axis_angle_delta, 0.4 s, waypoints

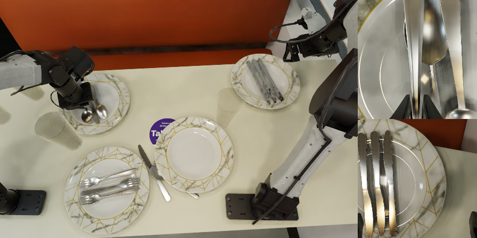R 452 -519 143, 32 9 -94, 26 -97 -1, 98. L 321 204 34, 13 7 -99, 34 -94 -2, 13. Camera -47 -145 688, 44 2 -90, 2 -100 -2

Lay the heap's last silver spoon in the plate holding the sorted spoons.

right position: 0.0 0.0 0.0; rotation: 0.95 -0.28 -0.11 0.1; gripper: 9.8
left position: 0.0 0.0 0.2; rotation: -0.58 -0.81 0.02 0.3; gripper: 0.0
